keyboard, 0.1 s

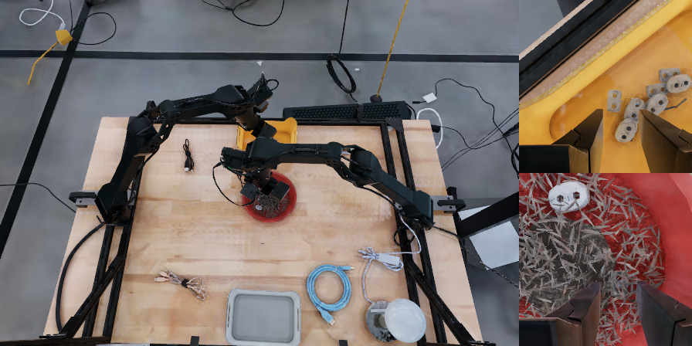R 2 992 412, 0 100 -1, -84 0 54, 20. L -10 959 614, 28 94 20, 75 -9 -65, 19. Camera 1015, 0 91 43, 100 0 0

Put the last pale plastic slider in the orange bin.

R> f2 x1 L> x1
